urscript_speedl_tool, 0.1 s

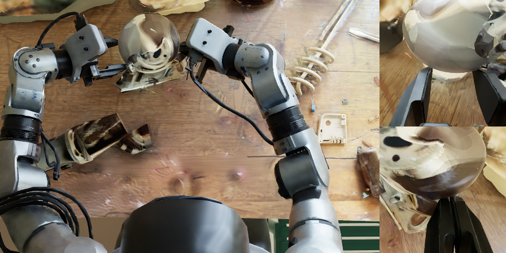R -6 808 230, -77 55 31, 39 4 92, 0. L -120 804 216, 78 56 28, 36 -4 -93, 41. Camera 865, 1 99 10, 100 -1 0

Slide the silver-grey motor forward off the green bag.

speedl(in_tool([0.006, 0.001, -0.009, 0.03, 0.00, 0.01]), a=5) # right
rq_move(255) # right
speedl(in_tool([0.008, 0.002, 0.002, 0.00, 0.00, 0.00]), a=5) # left
rq_move(127) # left
